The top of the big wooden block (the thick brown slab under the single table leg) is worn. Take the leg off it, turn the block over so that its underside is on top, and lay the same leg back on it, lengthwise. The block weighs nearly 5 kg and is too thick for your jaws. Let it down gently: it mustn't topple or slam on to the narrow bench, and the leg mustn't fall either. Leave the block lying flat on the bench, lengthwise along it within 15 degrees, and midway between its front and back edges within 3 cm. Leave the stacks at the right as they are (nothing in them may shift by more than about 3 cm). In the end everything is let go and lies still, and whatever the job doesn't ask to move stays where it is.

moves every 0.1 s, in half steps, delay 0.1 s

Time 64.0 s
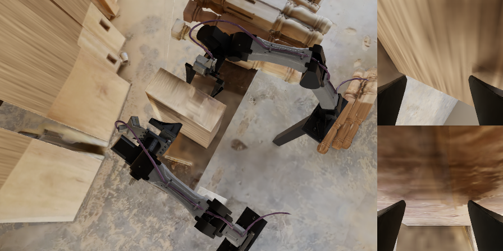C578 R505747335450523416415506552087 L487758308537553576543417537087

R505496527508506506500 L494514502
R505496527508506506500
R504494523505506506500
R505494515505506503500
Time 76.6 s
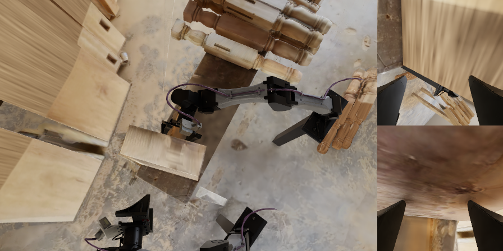C578 R483783296466520408411463526087 L465759247498553585500415553087

R546566379494472484500
R545566380494472484500
R545568380494472484500
R546568382495472485500
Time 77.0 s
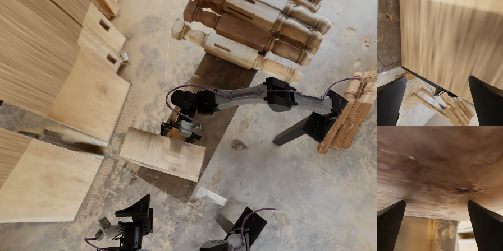C578 R482783295466519408410464526087 L465758247498553585500415553087

R546568382495472485500
R545568380495472485500
R544568383495472485500
R545568377497472484500
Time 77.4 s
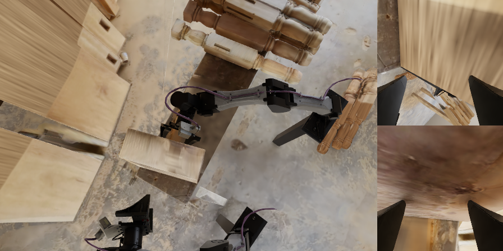C578 R482783293466519408410464525087 L465758247498553585500415553087

R547568380497472484500
R547568383495474485500
R547568383495474485500
R547570383495474485500
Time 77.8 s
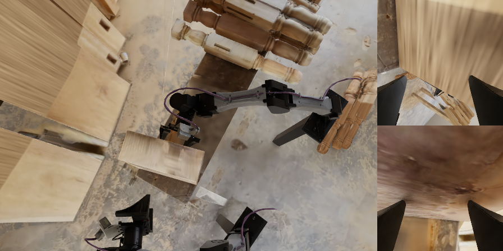C578 R481783292467519408410465525087 L465758247498553585500415553087

R546570379497472484500
R547570380497472484500
R547568383497474487500
R548568385497474487500
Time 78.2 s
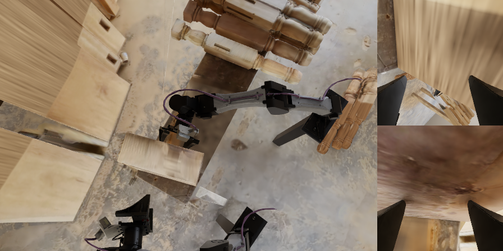C578 R481783290467519408410465525087 L465758247498553585500415553087

R549570382497474484500
R550570386497474484500
R550570389497474484500
R550570383497474484500
R549570382497474484500
R550570383497474484500
R550570383497474484500
